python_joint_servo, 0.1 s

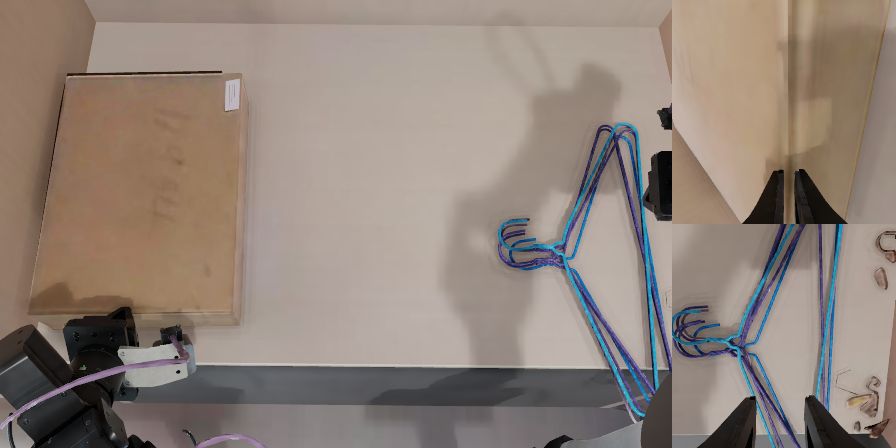R joints -28 96 80 -62 -7 -27, 320 -355 187, 24 1 -97, 0 -100 -1, 24. L joints 39 34 5 -19 27 118, 199 272 85, 75 2 -66, -66 0 -75, 5. Camera 18 15 836, 38 0 -93, 1 -100 0
right.servo_j([-0.485, 1.673, 1.396, -1.078, -0.117, -0.468])
right.gripper.move(0.024)
left.servo_j([0.682, 0.593, 0.086, -0.330, 0.476, 2.054])
left.gripper.move(0.005)

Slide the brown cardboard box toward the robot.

left.servo_j([0.675, 0.602, 0.093, -0.338, 0.473, 2.050])
left.gripper.move(0.044)
